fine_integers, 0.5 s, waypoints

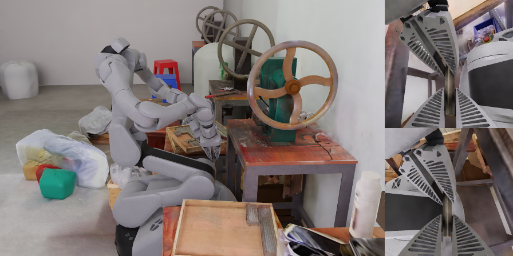R 462 -30 122, 12 43 -90, 99 -1 13, 19. L 462 22 117, 52 -43 -74, -82 -1 -57, 20. Camera 527 -1768 915, -9 93 -34, 99 10 0
46248,-3013,12246,-20025,-20443,-5914,1891,46180,2169,11696,-18581,21267,-10772,1989

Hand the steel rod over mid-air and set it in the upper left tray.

46249,-3180,13474,-19980,-20514,-5974,4360,46157,3485,11849,-18589,21271,-10845,0
